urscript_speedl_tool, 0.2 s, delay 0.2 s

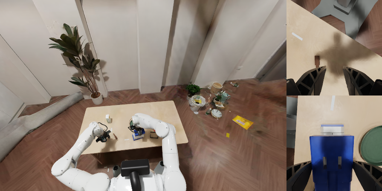R -41 1141 559, 0 100 1, -29 -1 96, 64. L -356 1134 473, 17 99 3, -78 15 -61, 30. Camera 1257, 0 73 68, 100 0 0

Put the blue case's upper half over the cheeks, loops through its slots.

speedl(in_tool([0.027, 0.001, 0.000, 0.04, -0.01, 0.01]), a=5) # right
rq_move(184) # right
speedl(in_tool([0.000, 0.000, 0.000, 0.00, 0.00, 0.00]), a=5) # left
rq_move(158) # left
